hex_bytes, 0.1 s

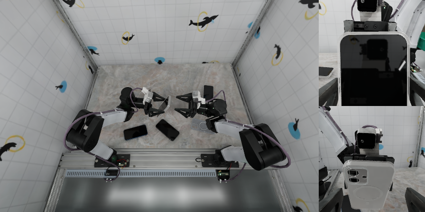R 69 601 356, -98 -14 17, 17 1 99, 69. L -3 627 359, 99 0 -15, -15 -6 -99, 75. Camera 852, -3 87 49, 100 4 0

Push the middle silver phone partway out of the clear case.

80E8148397EC7F87F63F6804806801800800800A0B
